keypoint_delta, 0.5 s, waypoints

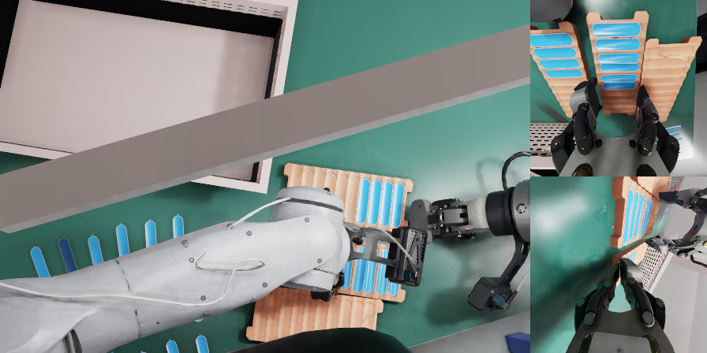R 200 1164 119, -81 58 -6, -58 -81 -4, 0. L 93 1154 66, 22 98 -4, -16 0 -99, 62. Camera 1186, 0 99 16, 100 0 0

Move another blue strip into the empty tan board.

R500500500500500501500500501 L522486551502501497502500506
